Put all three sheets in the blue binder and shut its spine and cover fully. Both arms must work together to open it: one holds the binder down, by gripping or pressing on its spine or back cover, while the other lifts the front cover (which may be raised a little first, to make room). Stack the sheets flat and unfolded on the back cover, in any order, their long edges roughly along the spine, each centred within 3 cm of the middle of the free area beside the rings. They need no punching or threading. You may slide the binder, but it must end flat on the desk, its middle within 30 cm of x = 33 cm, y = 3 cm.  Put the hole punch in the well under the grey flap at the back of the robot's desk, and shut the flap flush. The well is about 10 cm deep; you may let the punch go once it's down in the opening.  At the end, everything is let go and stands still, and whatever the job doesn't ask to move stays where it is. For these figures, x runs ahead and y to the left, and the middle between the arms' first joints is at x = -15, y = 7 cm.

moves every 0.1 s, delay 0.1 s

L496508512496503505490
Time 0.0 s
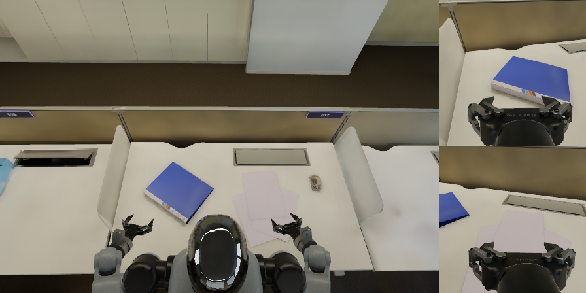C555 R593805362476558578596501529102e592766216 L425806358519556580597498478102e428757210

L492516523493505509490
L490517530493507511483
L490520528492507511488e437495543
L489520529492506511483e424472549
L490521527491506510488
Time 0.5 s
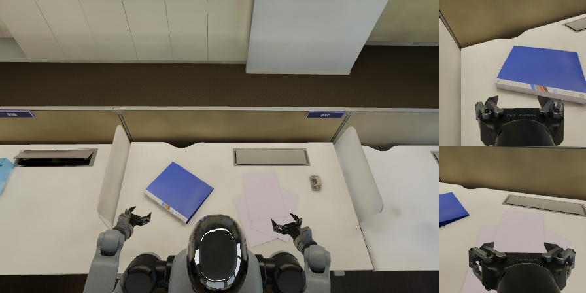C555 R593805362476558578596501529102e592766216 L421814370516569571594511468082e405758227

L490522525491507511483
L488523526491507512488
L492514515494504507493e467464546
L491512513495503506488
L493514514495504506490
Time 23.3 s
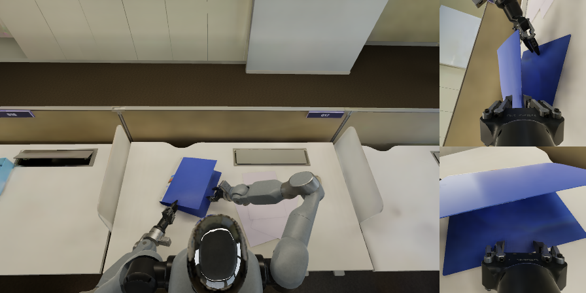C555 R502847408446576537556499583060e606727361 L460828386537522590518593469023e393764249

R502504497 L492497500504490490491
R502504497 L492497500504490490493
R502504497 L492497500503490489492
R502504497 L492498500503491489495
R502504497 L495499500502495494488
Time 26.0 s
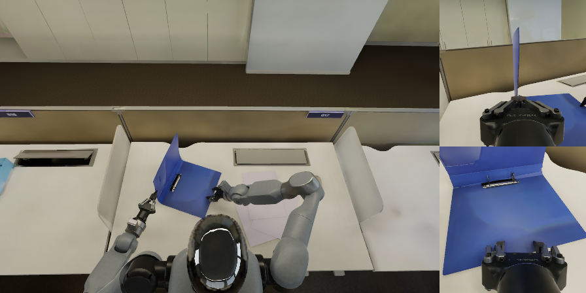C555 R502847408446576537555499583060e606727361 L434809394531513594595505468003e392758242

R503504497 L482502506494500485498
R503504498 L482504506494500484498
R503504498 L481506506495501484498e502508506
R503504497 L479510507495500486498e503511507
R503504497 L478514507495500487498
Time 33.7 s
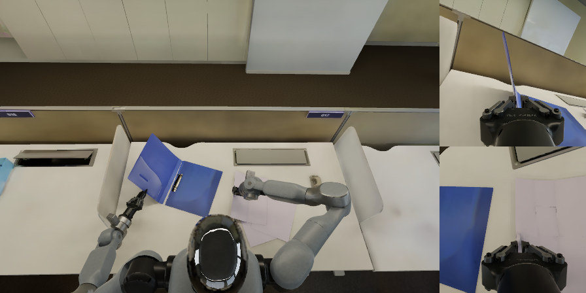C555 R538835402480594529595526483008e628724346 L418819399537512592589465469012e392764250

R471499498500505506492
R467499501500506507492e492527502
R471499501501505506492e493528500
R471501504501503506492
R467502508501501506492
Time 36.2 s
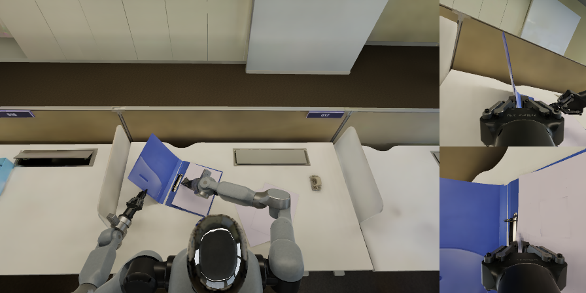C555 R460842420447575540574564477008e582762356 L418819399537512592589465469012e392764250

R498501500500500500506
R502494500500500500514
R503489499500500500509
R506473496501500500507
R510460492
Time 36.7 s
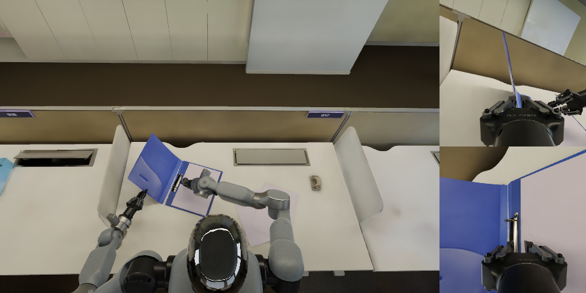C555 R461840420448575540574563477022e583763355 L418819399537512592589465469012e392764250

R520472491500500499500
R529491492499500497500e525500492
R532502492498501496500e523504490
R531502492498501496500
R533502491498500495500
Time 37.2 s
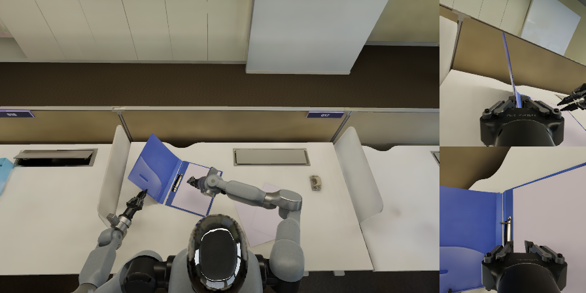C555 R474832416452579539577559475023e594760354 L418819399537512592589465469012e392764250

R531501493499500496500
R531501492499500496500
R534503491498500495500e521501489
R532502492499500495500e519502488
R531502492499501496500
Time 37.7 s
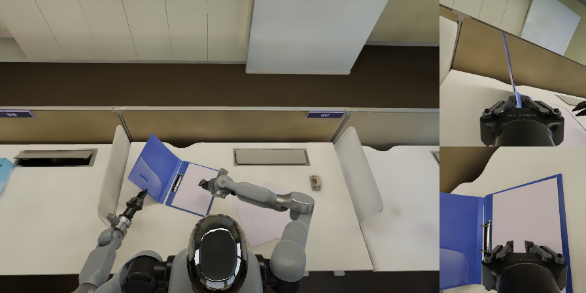C555 R491833412460584537582551473023e606758350 L418819399537512592589465469012e392764250

R532502491498500495500
R532502493498500495500
R531501494499501496500
R534503491499501495500e519500486
R532503491498500495500e517501486
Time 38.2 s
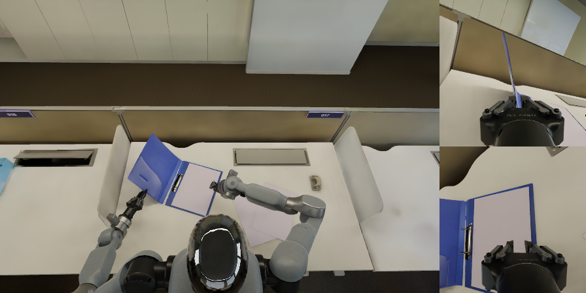C555 R508834408468588536585543471023e615755345 L418819399537512592589465469012e392764250

R531502492498500496500
R534502493498501496500
R532502493498501495500
R532502493499500495500
R533502492499500495500e516497484
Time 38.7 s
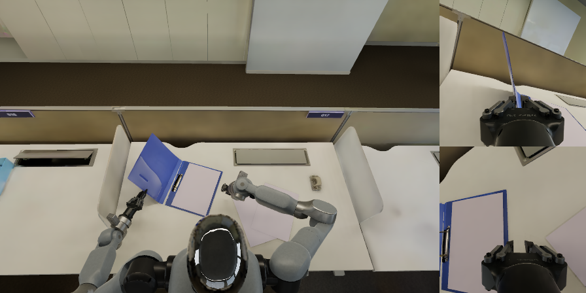C555 R525835405476591533588535469023e624753339 L418819399537512592589465469012e392764250

R533503492499501495500e515499484
R530502492498501496505
R534502492498500495505
R533502494499500496500
R532502493499500496500
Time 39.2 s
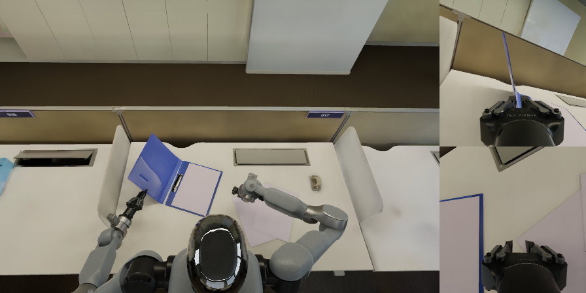C555 R542836401484594531591526467027e632750332 L418819399537512592589465469012e392764250

R534503492498501495500
R533503493498501495500e511498485
R532502493499500495500e511499484
R532503492499501495500
R530502492498501495500
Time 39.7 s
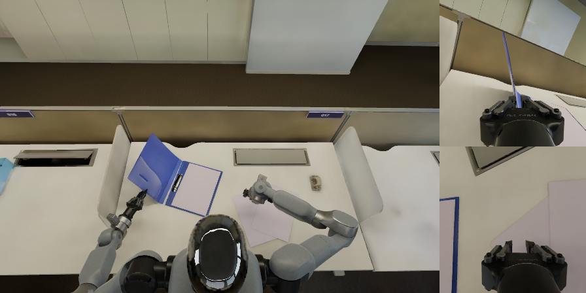C555 R559837397493596528592517466028e638747325 L418819399537512592589465469012e392764250

R518502495
R515501497499500498500
R515502496
R516502496500500498500
R513502496
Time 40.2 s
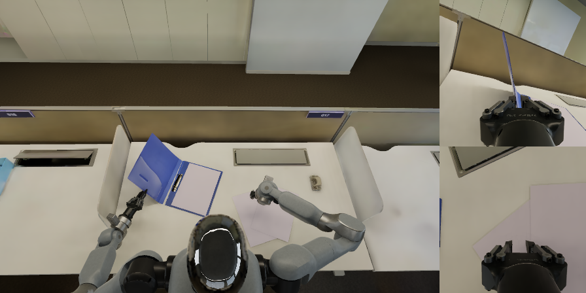C555 R569838395498596527593512465028e641744321 L418819399537512592589465469012e392764250

R509502496499500498500
R508502497
R506501498
R506501498
R505501498499500499500
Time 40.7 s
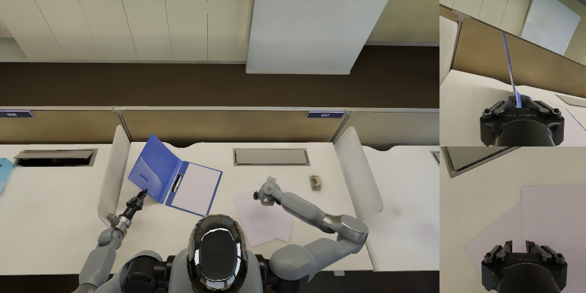C555 R574838394500597526593510464028e643743319 L418819399537512592589465469012e392764250

R505502498
R505501499
R504501499
R502501500
hold
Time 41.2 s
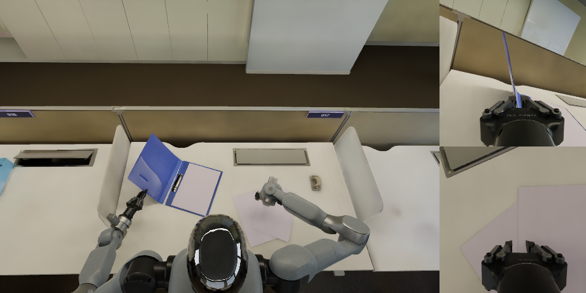C555 R576838393501597525593509464028e644742318 L418819399537512592589465469012e392764250

hold
R501509500
R501518501
R501520499
R501517499
R501512499
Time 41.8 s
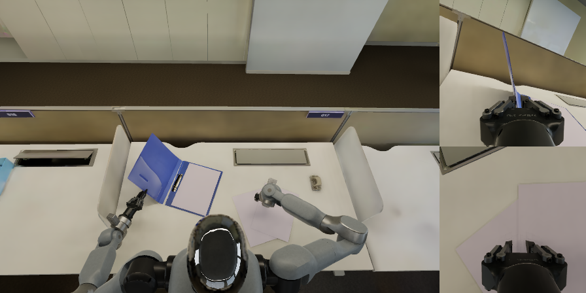C555 R576843394500597526593509464028e643744318 L418819399537512592589465469012e392764250

R501510499
R500506499500501499472
R500503499500501499472
R499501499500500500483
R499501499500500500492
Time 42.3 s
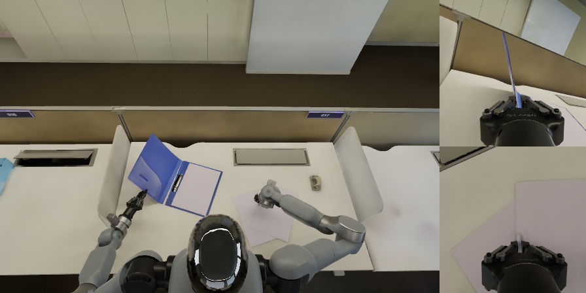C555 R576846394501597526593508463008e642745319 L418819399537512592589465469012e392764250

R499501499500500500492
R500501499500500500492
R500494499
R500488500
R500478502
R500471503
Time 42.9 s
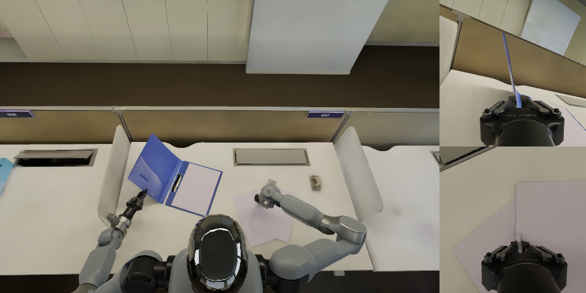C555 R576844393502597525593508463008e643744318 L418819399537512592589465469012e392764250

R499480503
R499492503e500502498
hold
hold
hold
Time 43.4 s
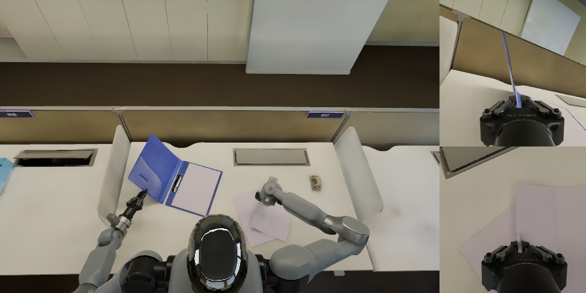C555 R576838393501597525593508463008e643743318 L418819399537512592589465469012e392764250

hold
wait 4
R485499503500499502492
R471498507501498504492
R467497509502499505492
R469497509502499505492
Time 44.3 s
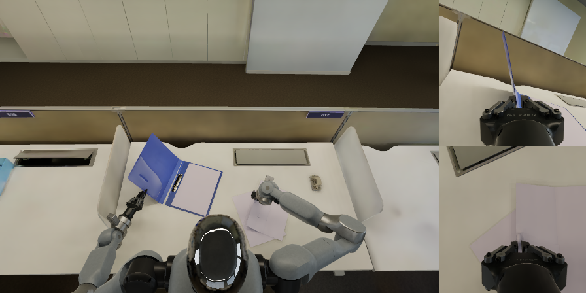C555 R569837395498596526593512465008e641745320 L418819399537512592589465469012e392764250

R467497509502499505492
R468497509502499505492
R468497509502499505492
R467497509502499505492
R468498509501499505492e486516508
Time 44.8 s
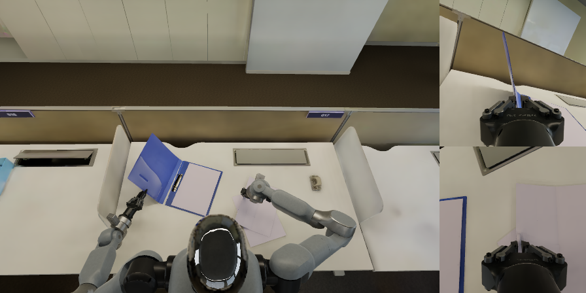C555 R552835399488595529592521468008e636750326 L418819399537512592589465469012e392764250

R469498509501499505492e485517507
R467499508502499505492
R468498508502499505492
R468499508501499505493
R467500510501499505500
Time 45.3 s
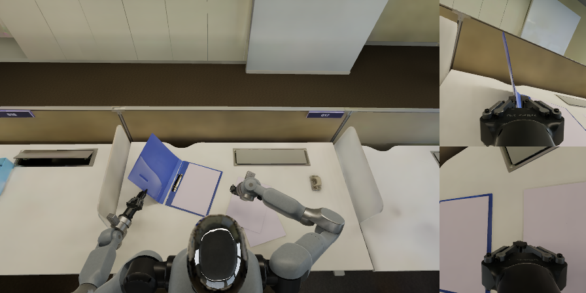C555 R535834403479592532591530471000e628756331 L418819399537512592589465469012e392764250

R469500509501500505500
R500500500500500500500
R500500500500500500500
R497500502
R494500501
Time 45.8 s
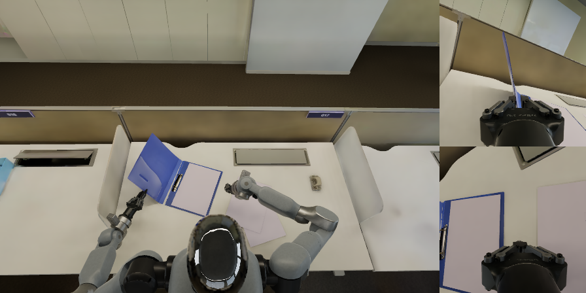C555 R527834405475591532590534473000e624759334 L418819399537512592589465469012e392764250

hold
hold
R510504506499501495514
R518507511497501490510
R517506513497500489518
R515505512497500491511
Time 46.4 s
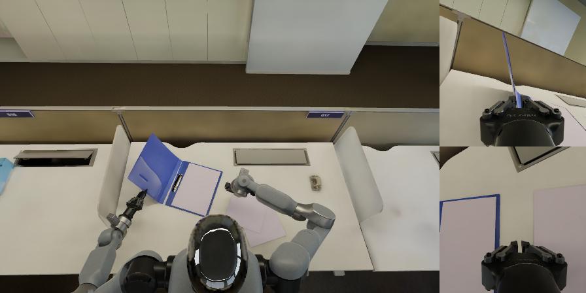C555 R531835408483594530592526471011e622758337 L418819399537512592589465469012e392764250

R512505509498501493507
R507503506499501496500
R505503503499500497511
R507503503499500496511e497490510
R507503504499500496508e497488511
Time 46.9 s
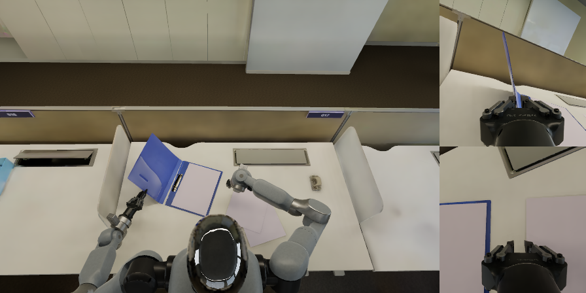C555 R536837411493596528594516470025e618757342 L418819399537512592589465469012e392764250

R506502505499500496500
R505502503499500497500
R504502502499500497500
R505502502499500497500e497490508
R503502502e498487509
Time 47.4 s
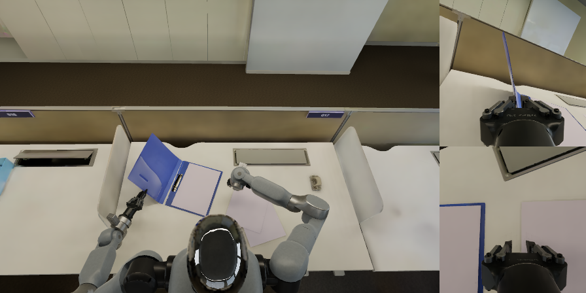C555 R538838413498597526595510469029e617754345 L418819399537512592589465469012e392764250

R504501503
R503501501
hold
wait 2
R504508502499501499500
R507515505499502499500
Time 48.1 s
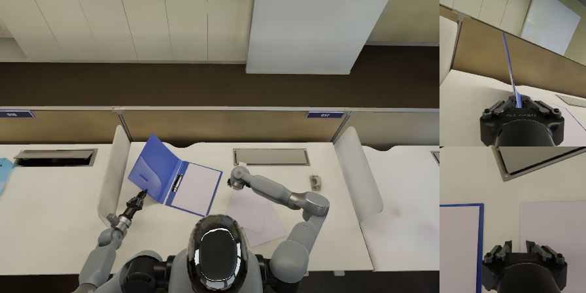C555 R539839414500597526595509469029e616751347 L418819399537512592589465469012e392764250

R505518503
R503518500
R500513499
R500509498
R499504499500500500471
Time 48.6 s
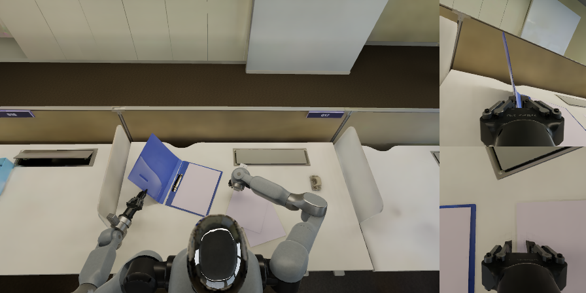C555 R541846415501597525594508468029e615753347 L418819399537512592589465469012e392764250

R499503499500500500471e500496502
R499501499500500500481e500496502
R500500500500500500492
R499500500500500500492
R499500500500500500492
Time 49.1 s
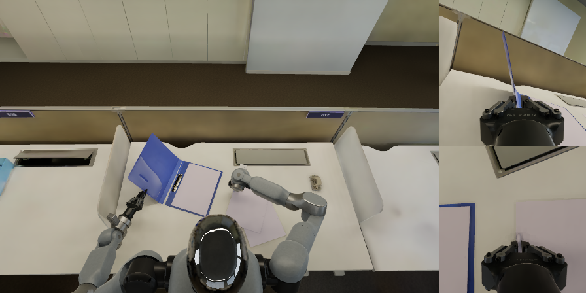C555 R541847415501597525594508468008e615752347 L418819399537512592589465469012e392764250

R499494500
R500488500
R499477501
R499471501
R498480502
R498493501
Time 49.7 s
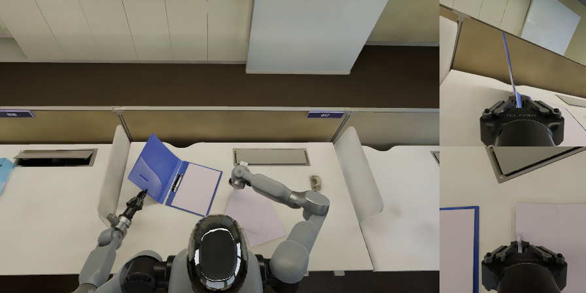C555 R541839415501597525594508467008e616750348 L418819399537512592589465469012e392764250

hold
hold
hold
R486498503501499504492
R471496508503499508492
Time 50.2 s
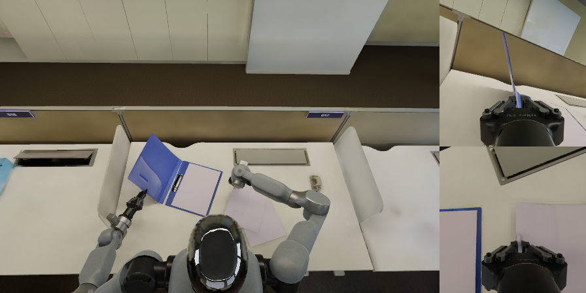C555 R540837415500597526594509468008e616749348 L418819399537512592589465469012e392764250

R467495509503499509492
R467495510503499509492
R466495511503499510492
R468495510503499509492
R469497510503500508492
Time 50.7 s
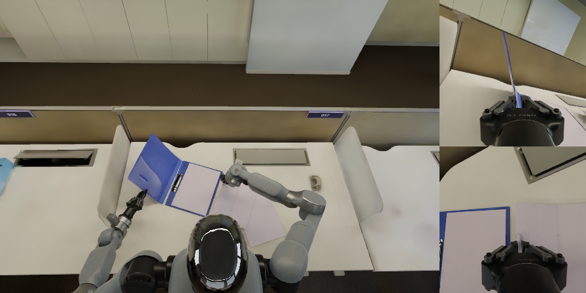C555 R523835420483594531592526471008e613752349 L418819399537512592589465469012e392764250

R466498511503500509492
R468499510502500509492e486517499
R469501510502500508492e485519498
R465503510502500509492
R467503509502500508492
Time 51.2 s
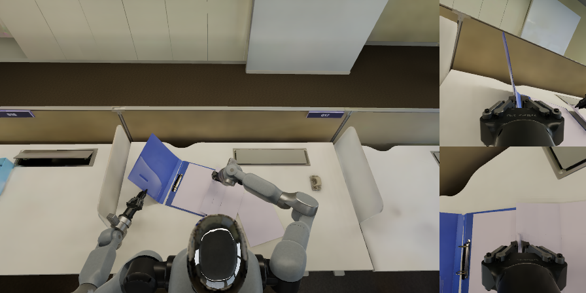C555 R504834426467588535586543474008e605759349 L418819399537512592589465469012e392764250

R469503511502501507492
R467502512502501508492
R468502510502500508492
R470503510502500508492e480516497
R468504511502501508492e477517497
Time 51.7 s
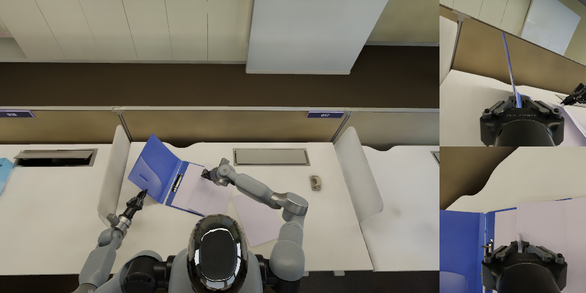C555 R489835430456581539580555476008e597763350 L418819399537512592589465469012e392764250

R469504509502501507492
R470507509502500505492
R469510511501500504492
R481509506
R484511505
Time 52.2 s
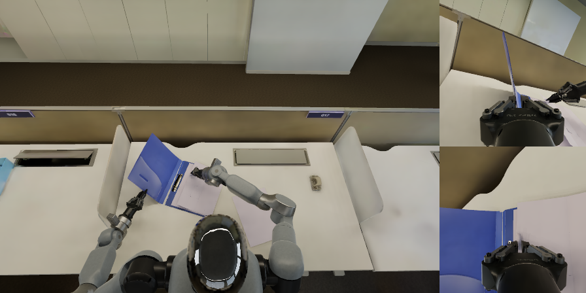C555 R473837435448575541574564477008e585768351 L418819399537512592589465469012e392764250

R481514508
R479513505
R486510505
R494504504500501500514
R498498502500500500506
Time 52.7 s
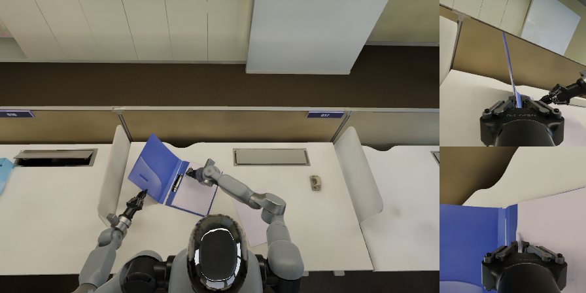C555 R465843437448575541574564477009e576769352 L418819399537512592589465469012e392764250

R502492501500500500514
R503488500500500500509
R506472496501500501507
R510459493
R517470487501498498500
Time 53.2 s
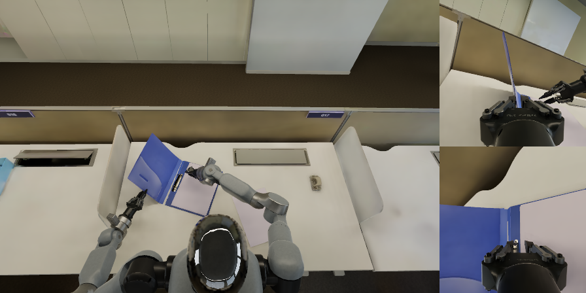C555 R468836436449576541574563476023e580768352 L418819399537512592589465469012e392764250

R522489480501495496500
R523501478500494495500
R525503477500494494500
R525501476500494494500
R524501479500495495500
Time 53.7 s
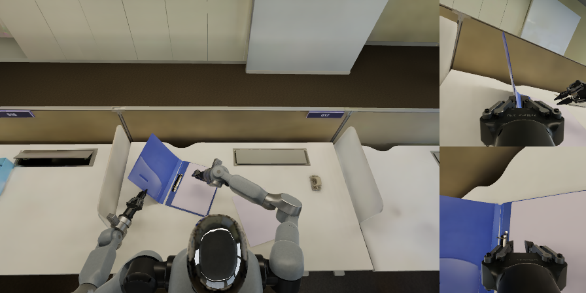C555 R480832426452580537581557483024e594766350 L418819399537512592589465469012e392764250

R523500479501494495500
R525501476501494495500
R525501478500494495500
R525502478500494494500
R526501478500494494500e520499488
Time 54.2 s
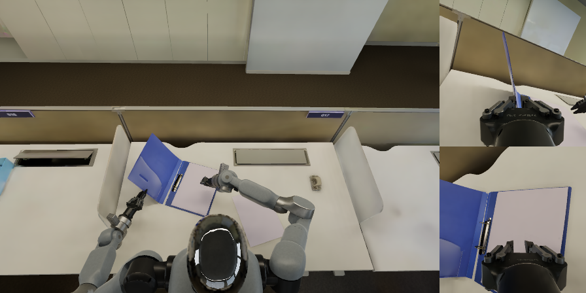C555 R493833415457584532587548491024e606763346 L418819399537512592589465469012e392764250

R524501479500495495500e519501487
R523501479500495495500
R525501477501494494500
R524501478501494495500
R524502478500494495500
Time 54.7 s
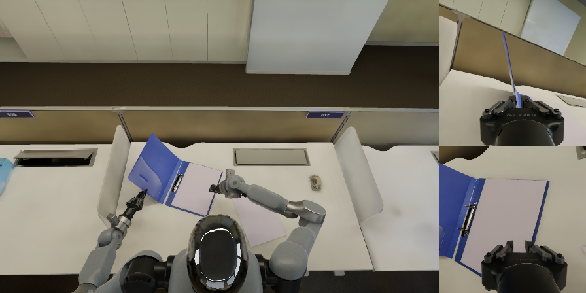C555 R508835403463588528592538501024e617760340 L418819399537512592589465469012e392764250

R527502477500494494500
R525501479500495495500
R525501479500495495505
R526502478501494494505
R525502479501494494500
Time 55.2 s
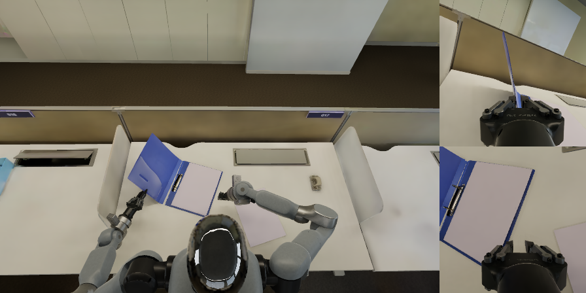C555 R520836393469592525595530509026e625756335 L418819399537512592589465469012e392764250

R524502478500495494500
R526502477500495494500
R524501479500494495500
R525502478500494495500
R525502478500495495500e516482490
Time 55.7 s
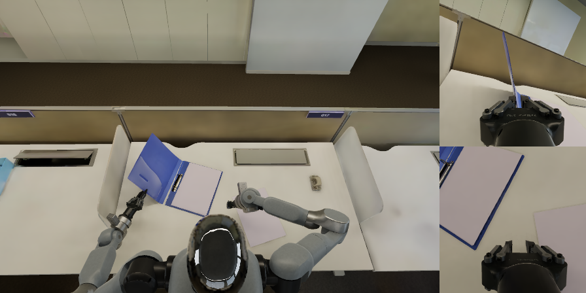C555 R533837382476594523596519519028e633751329 L418819399537512592589465469012e392764250

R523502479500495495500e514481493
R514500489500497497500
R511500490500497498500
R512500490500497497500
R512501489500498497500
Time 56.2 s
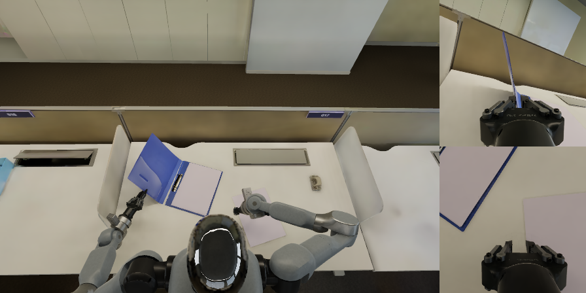C555 R543838374482596521596513525028e639745325 L418819399537512592589465469012e392764250

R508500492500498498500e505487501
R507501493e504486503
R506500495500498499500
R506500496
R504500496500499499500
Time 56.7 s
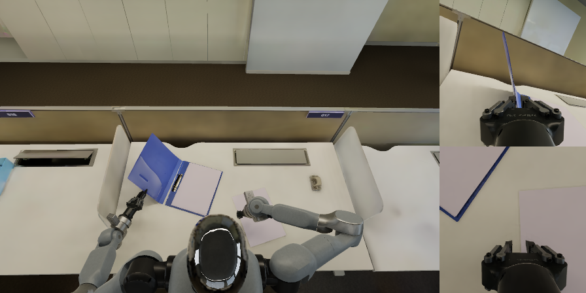C555 R547838371484597521595510528028e641741324 L418819399537512592589465469012e392764250

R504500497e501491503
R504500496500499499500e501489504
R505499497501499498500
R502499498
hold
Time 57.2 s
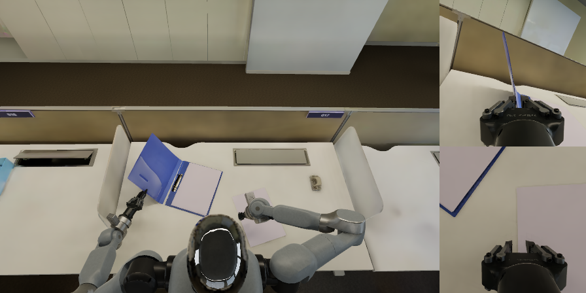C555 R549838369486597521595508529028e642738324 L418819399537512592589465469012e392764250

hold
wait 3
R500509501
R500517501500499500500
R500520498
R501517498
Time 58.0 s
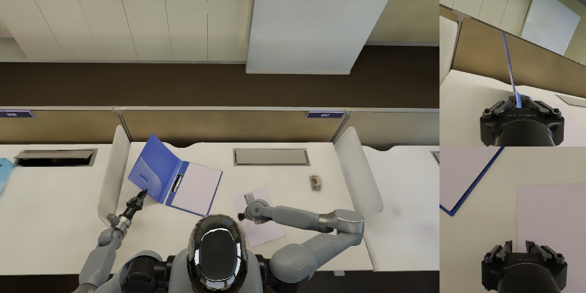C555 R549842369485597521595508530028e641739325 L418819399537512592589465469012e392764250

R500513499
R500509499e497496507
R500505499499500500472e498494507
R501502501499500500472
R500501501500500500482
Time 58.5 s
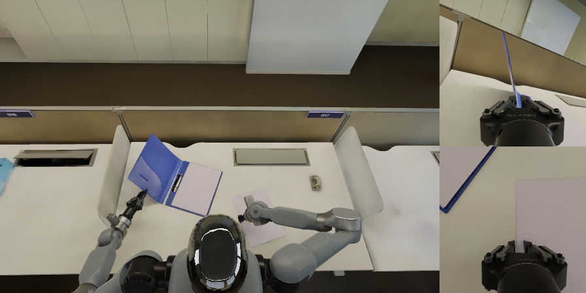C555 R549847369486597521595508530013e640739327 L418819399537512592589465469012e392764250

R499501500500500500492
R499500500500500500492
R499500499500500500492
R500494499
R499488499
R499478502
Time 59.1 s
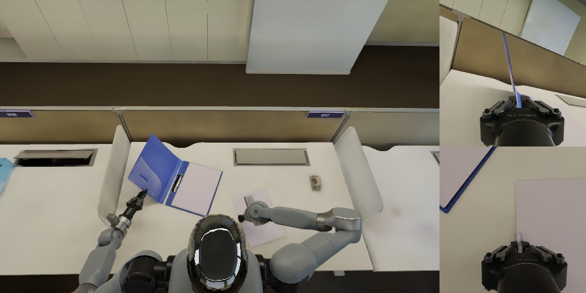C555 R549845368486597520595508530008e640738327 L418819399537512592589465469012e392764250

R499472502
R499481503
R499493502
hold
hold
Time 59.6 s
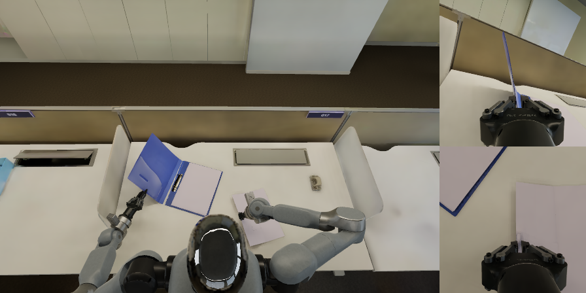C555 R549838369486597521595508530008e641736326 L418819399537512592589465469012e392764250

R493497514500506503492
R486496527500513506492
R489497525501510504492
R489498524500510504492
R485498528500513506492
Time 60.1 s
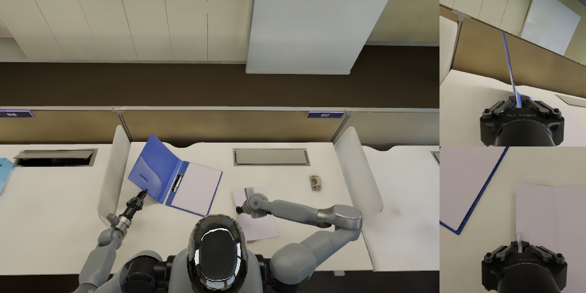C555 R544837376482596522598514517008e639737329 L418819399537512592589465469012e392764250

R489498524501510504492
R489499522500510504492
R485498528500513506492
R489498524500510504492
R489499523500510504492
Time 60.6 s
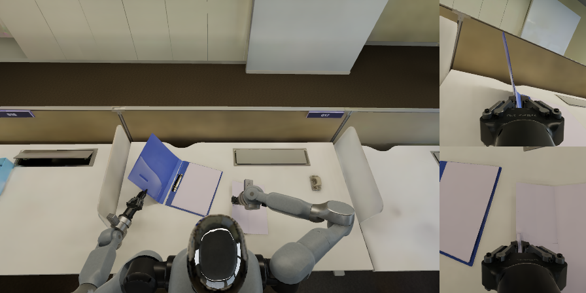C555 R537835390478594527597524495008e634741334 L418819399537512592589465469012e392764250

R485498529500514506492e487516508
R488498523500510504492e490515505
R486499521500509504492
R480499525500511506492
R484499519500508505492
